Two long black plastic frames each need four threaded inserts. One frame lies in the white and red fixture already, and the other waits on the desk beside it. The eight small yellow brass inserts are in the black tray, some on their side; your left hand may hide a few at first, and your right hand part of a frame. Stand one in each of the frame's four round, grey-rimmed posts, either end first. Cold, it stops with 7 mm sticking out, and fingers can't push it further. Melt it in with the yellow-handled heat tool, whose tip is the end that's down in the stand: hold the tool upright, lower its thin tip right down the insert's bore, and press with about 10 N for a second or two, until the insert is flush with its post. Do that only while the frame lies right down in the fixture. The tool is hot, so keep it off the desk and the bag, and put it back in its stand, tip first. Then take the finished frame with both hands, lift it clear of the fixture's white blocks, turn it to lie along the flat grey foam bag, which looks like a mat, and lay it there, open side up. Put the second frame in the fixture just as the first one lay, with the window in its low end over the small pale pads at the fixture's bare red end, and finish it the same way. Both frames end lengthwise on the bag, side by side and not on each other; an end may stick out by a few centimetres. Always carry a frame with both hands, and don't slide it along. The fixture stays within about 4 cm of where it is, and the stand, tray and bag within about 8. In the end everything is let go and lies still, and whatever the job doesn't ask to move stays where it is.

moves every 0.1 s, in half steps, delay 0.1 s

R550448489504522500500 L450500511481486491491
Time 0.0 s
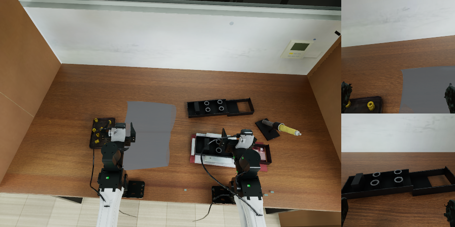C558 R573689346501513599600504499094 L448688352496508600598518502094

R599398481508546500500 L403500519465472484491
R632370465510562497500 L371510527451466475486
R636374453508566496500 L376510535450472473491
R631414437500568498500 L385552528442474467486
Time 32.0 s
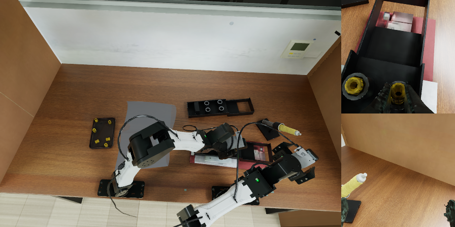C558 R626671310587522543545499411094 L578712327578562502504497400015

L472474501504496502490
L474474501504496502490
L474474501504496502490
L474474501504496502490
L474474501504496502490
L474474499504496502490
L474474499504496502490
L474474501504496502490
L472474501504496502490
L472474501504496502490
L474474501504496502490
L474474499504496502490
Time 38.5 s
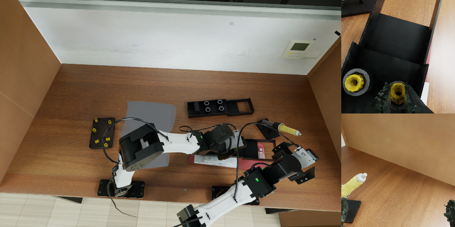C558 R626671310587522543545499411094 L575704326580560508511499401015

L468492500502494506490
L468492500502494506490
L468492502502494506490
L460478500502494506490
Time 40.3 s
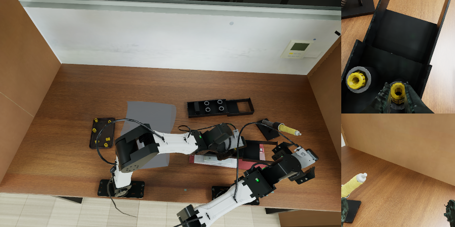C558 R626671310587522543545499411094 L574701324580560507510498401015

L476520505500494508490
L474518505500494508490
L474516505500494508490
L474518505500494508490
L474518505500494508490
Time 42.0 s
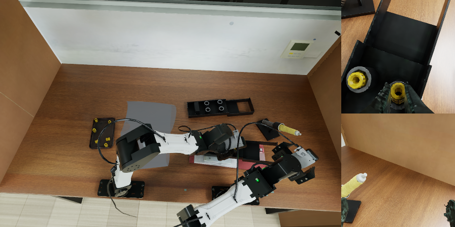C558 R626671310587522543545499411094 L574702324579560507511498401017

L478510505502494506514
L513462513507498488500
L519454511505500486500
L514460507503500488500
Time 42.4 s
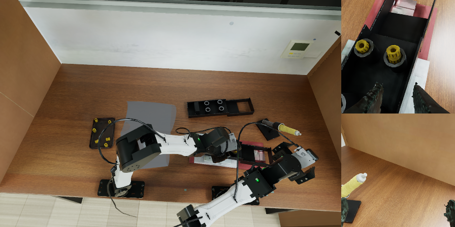C558 R626671310587522543545499411094 L569709324574567509513498401032

L514460507503500490500
L512464505503500490500
L510474503502500494500
L508484504
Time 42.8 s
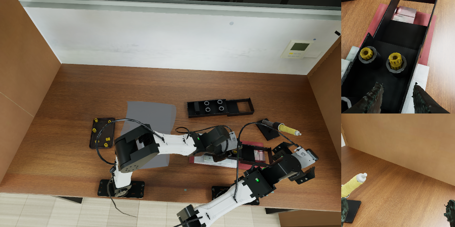C558 R626671310587522543545499411094 L570705325576565510514499401032

L506468502
L502450500500502498500
L498446500
L496452498
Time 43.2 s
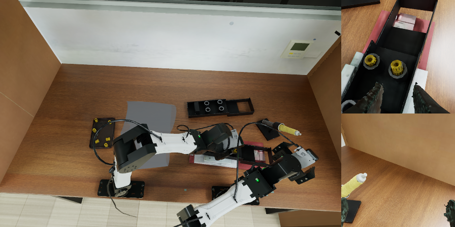C558 R626671310587522543545499411094 L570698325577563511514499401032

L490474495
L487488491
L458494502494490504500
L429496514492476504500
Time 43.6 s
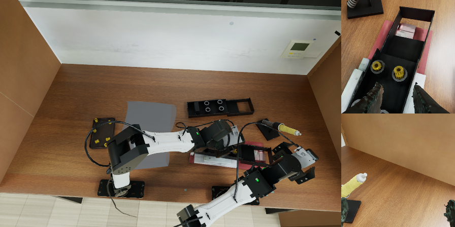C558 R626671310587522543545499411094 L569693326578562511515500401032

L385508530486456507500
L356530542483440511500
L340546548479432513500
L339550553479428511500
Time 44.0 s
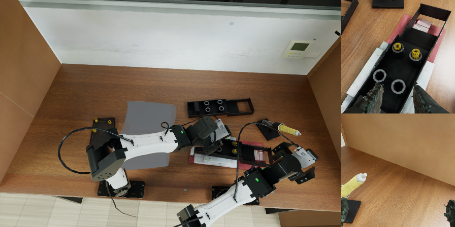C558 R626671310587522543545499411094 L549689332573563527539494408032

L339550553479426511500
L338552551479426511500
L338552549478426509500
L338554549478426509500
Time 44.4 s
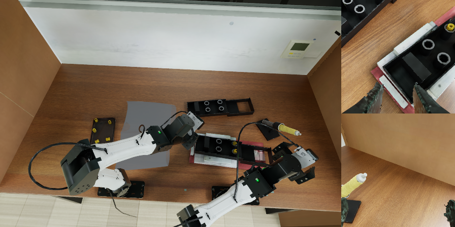C558 R626671310587522543545499411094 L528691340560567544567488427032

L338556547478428509500
L340558544478430509500
L340560540476432509500
L342560536476432509500
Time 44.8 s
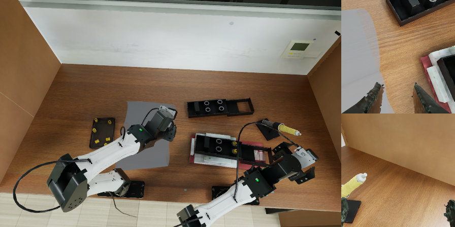C558 R626671310587522543545499411094 L502694350539572558590483460032

L346554536478434507500
L350550538480434507500
L350548540480436507500
L350548542478438505500
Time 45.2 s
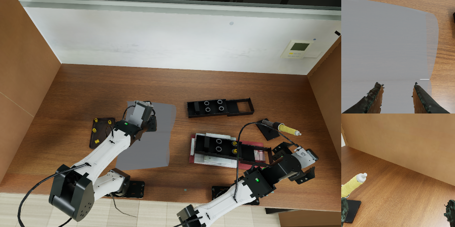C558 R626671310587522543545499411094 L473697362511577563598482504032

L350548546478438505500
L355536552482438505500
L356540550482440505500
L352548548482438503500
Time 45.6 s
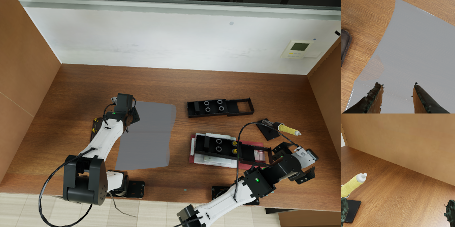C558 R626671310587522543545499411094 L451702370491582557592485537032

L355574528474438503500
L360596507468438502500
L400600497472454501500
L436592497482468503500
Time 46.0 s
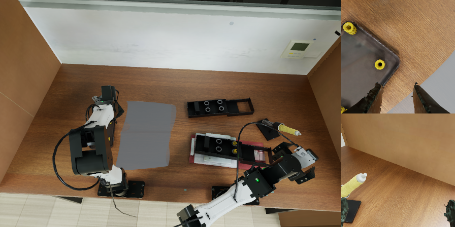C558 R626671310587522543545499411094 L424714376472588538572493569032

L472558497490484503500
L488538493490492503500
L493528488490496503500
L495526490492498502500
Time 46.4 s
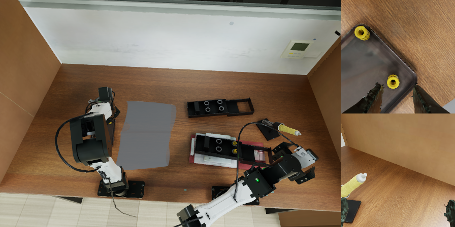C558 R626671310587522543545499411094 L421718377470588536568494573032

L497526490490498503500
L497526488490498501500
L499524488492498500500
L500514492
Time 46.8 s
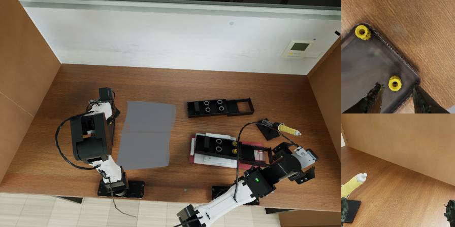C558 R626671310587522543545499411094 L421720376469589534567495574032

L500508492
L502508492
L502506494
L502506494
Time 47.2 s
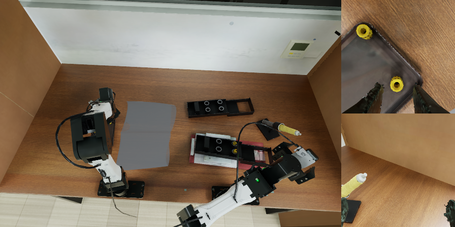C558 R626671310587522543545499411094 L421721376468589533567496574032

L502506494
L502506494
L502506494
L502504496
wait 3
L500516502496500500500
L500534504494500498500
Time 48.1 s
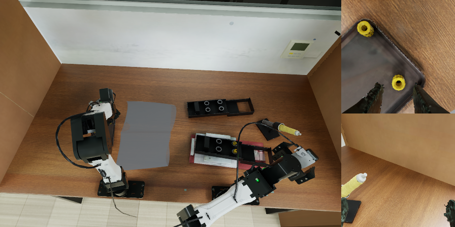C558 R626671310587522543545499411094 L421722375469589532567497574032

L500540504494500498500
L500536504494500498500
L500520504
L500508504
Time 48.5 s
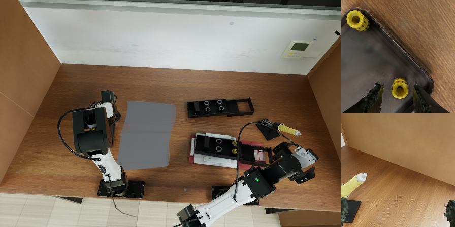C558 R626671310587522543545499411094 L421729375470592527567500574032

L498496508504500502468
L499494510504500502468
L500494506504500500487
L500494506502500500487
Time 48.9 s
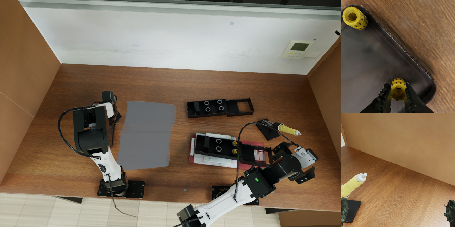C558 R626671310587522543545499411094 L421729375470591527567500575015

L500494506502500500487
L500494506
L500494506
L500494506
L500494506
L499464512504500502490
L497434520508500502490
L497430518508500502490
L497432514508502502490
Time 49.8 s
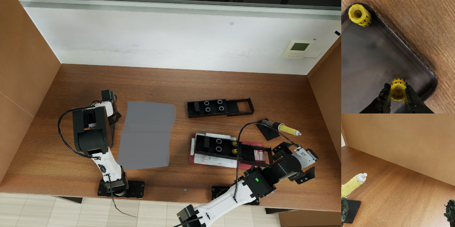C558 R626671310587522543545499411094 L421727374470592525566501575015

L524442499504512502490
L550444493504522502490
L593436487506542502490
L631438475502558502490
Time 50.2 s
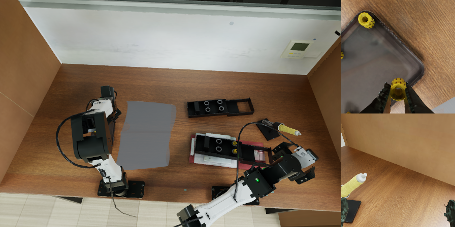C558 R626671310587522543545499411094 L427716374471591530572500570015

L652446464500568500490
L656448466500572500490
L659448468502572498490
L661446467502572498490
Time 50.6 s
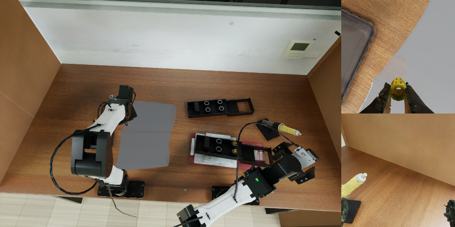C558 R626671310587522543545499411094 L453707369483591539592501538015

L663446469502572498490
L667438475506572496490
L667438473506570496490
L666444465504570496490
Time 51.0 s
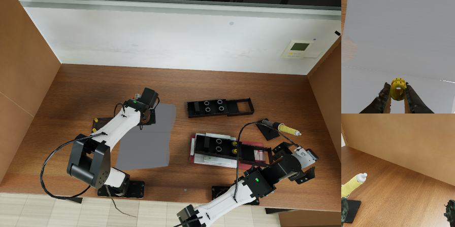C558 R626671310587522543545499411094 L480700362499591541600501500015

L664456459502572496490
L664468457498572498490
L664474451496574500490
L666474451496574500490
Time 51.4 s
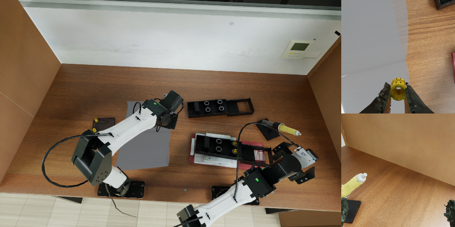C558 R626671310587522543545499411094 L506694355515591539593500463015

L666476451496574500490
L664478449498576500490
L663482447498578502490
L663484445498578502490
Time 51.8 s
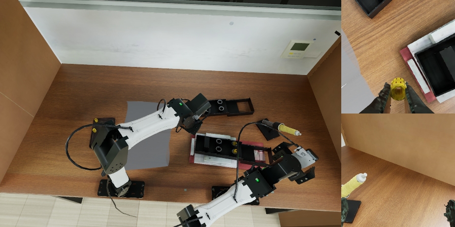C558 R626671310587522543545499411094 L532691348527591530573501432015

L639512445494572504490
L613540442490566509490
L574558452490546509490
L552558467494528504490
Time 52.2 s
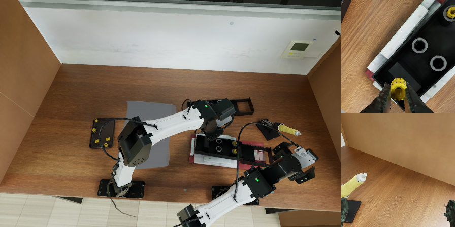C558 R626671310587522543545499411094 L551696340530594517549501413015

L533532480498516498490
L517514485498510498490
L509510485496508500490
L507512486496508502490
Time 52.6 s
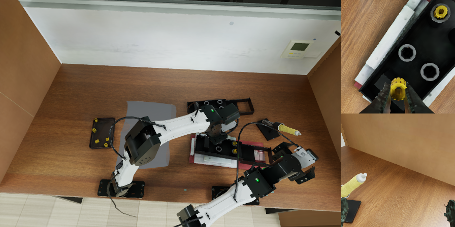C558 R626671310587522543545499411094 L554699340531593517546501411015

L507512486496508502490
L507512486496508500490
L505508486496508500490
L503504490
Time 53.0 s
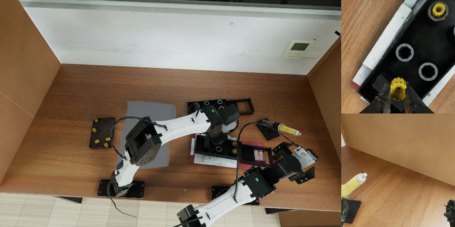C558 R626671310587522543545499411094 L555700338531594515544500410015

L502504496
L500504498
hold
hold
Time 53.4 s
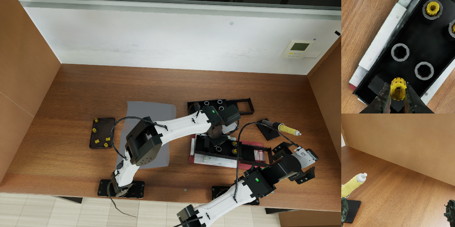C558 R626671310587522543545499411094 L555700338532594514542499409015

hold
L504510504496498500490
L510522507490498499490
L515528511486498499490
L521524515484498495490
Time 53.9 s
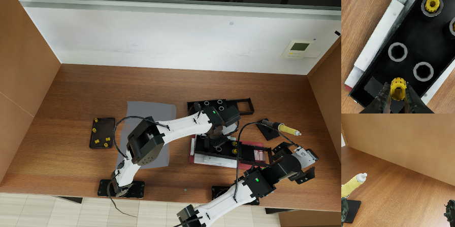C558 R626671310587522543545499411094 L556705336530595509541496409015

L523514523483498491490
L523510527485496491490
L517500521490498493490
L513492515496498492490
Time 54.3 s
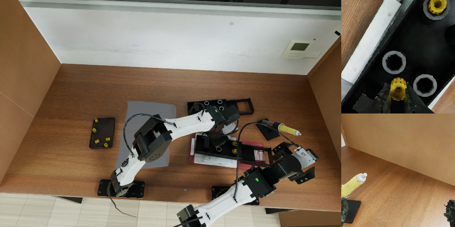C558 R626671310587522543545499411094 L558710338530595501542488410015

L507484514498498494490
L505482516500498494490
L505482516502498494490
L503484516
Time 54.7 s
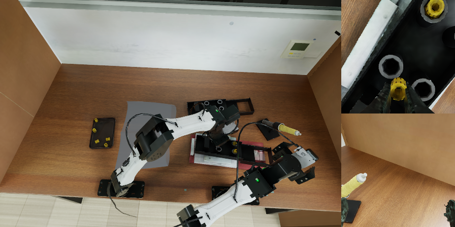C558 R626671310587522543545499411094 L559709338532595500541486410015

L503486514
L503488510
L502492504
L500496502
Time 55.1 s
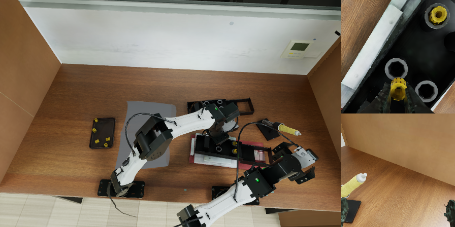C558 R626671310587522543545499411094 L559708339533594501542486410015

L502494500
L500496500
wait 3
L506506506502498498490
L513514511
L513520509
L506526506
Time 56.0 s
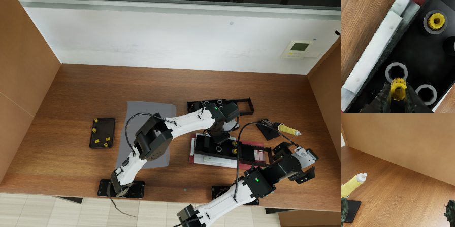C558 R626671310587522543545499411094 L561708340535594502542486410015

L504532504
L502534500496500506490
L498534500496500506490
L500530500496500504490
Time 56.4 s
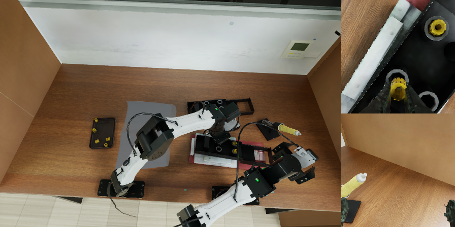C558 R626671310587522543545499411094 L562709341535593502542486410015

L500524500
L502524500
L500530498496500504490
L498534496494500506490
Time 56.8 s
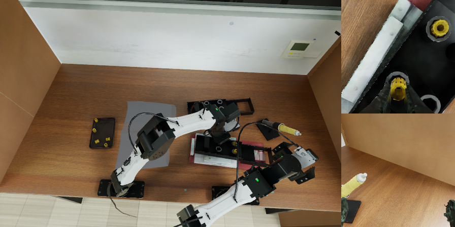C558 R626671310587522543545499411094 L562710341535593501542486410015

L498532496496500506490
L498526498
L498520498
L498520498
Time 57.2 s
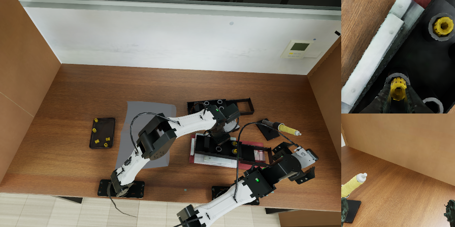C558 R626671310587522543545499411094 L562712341534594501542485410015

L498520498
L498520498
L498518498
L498514498
L498514498
L498514498
L498514498
L498512498
L498512498
L498512498
L498512498
L498512498
L498512498
L498512498
L498506498
L498500500500498500490
hold
L496500498500498502490
L496500498
L496500500
L496504498
L496508498498500504490
L496514498
L498518498
L498518498
L498518496
L498518496
L498518498
L498518498
L498518498
L498518498
L498518496
L498518496
L498518498
L496518498
L498518498
L498518496
L498508498500500502490
L498496500502500500490
L498494502
L498492502
L496490502
L496490500
L496490500
L496490500
L496490500
L496490500
L496490500
L496490500
L496490500
L496490500
L496490500
L498490500
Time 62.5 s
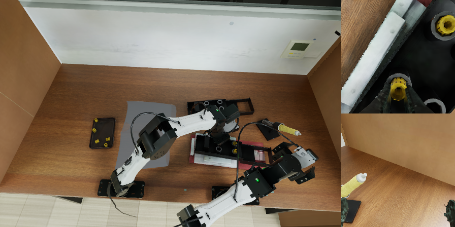C558 R626671310587522543545499411094 L562713341534594500542485410015

L500490500
L500490500
L500490500
L500488500
L500490500
R498496508482484509489 L502496500
R497492516465470516489 L502504500500500500490
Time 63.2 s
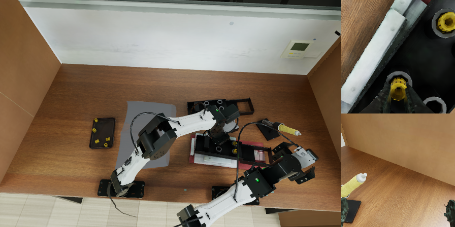C558 R626672310587525543545498411089 L561713341533594500542485410015

R497506528451456523483 L504512502
R494518540449444523488 L504516500498500502490
R494538542445440527483 L504516500
R498540540445440527489 L504516502
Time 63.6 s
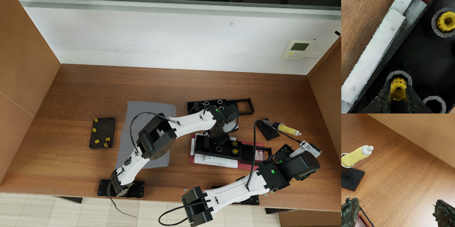C558 R626677312571552548561489422070 L561713341533594500542486410015

R502538536445440525484 L504516502498500502519
R502538534445442523488 L504516502498500502519
R502540534445440525483 L504516502498500502514
R506542530445444523489 L504516502
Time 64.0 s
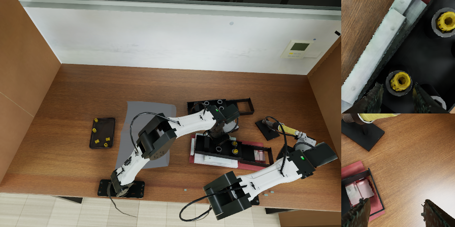C558 R625689318536583543586488451045 L561713341533594500542486410032

R497562520447448525485 L504516502
R485582511447452529490 L504516502
R487576515463468520495 L508484504500500500500
R499562524478480507500 L512446507502500496500
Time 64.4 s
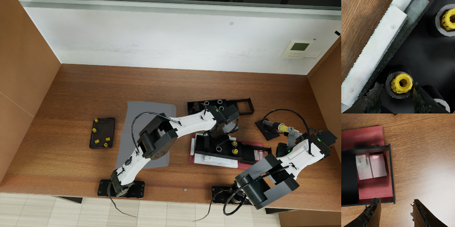C558 R622703321507597523597498477031 L561715340531595499542485411032

R505530520492490496500 L508440506504500494500
R500518506496496498500 L502454504502500496500
R496512496 L490466499502494500500
R494510496 L496456502506486496500
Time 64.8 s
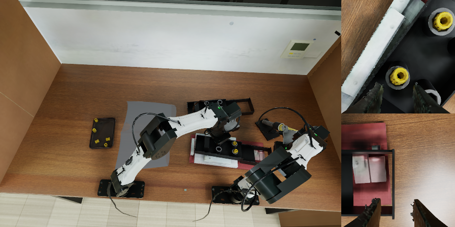C558 R623706324509597521598495481031 L560710340530595498543485411032

R494510496 L492452502510468493500
R494510496 L486446497514452491500
R494508496 L474446495518430491507
R496506498 L469452488518416493507
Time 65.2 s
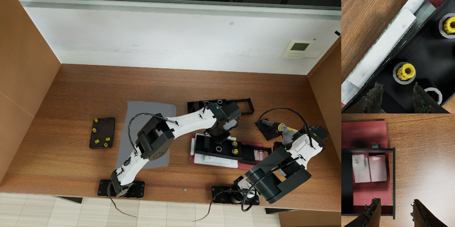C558 R623707323508598520598495481031 L559707341530595509558489420035

L465462488518406495507
L462468494520398495500
L460472498522400493505
L454474498522404493500
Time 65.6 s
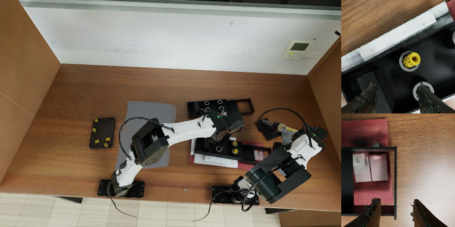C558 R623707323508598520598496481031 L555705339521594528587496451043

L452494497518428493500
L450514497516450491500
L464510498512470491500
L476494497508484494500
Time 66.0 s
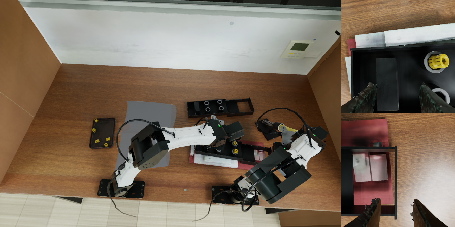C558 R623707323508598520598496481031 L549710339510592539597498478044

L492478498508492494500
L496472496508496494500
L496474496508496494500
L498474496506498494500
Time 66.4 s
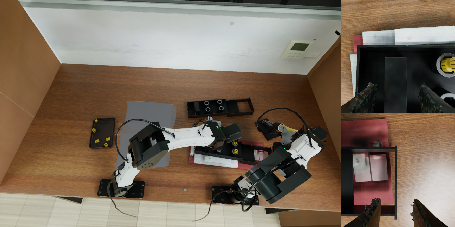C558 R623707323508598520598496481031 L548709339510591540598498481044

L498478498506498494500
L498490500
hold
L498504498
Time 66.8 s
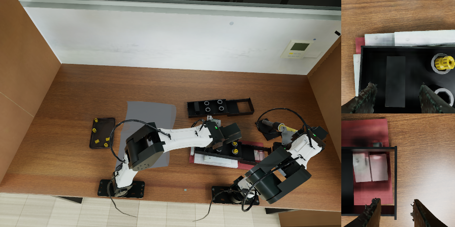C558 R623707323508598520598496481031 L548706339512590543598496481044

hold
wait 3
R498520502 L496520500
R496542502 L494538500
R492554500 L490548499
